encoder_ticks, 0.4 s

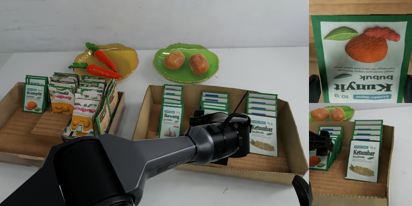R joints 4 -1 2 -1 18 7, 178 -280 140, 96 7 -27, 5 -100 -8, 100. L joints -58 135 -106 52 44 99, 394 -137 55, 73 -13 -68, 18 98 1, 75. Camera 6 22 530, 70 1 -72, -1 -100 -2
2092,2032,2070,2034,2253,2123,100,1384,3583,840,2641,2550,3174,75

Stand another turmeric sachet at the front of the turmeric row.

2092,2032,2070,2034,2253,2123,100,1390,3583,842,2639,2536,3172,71
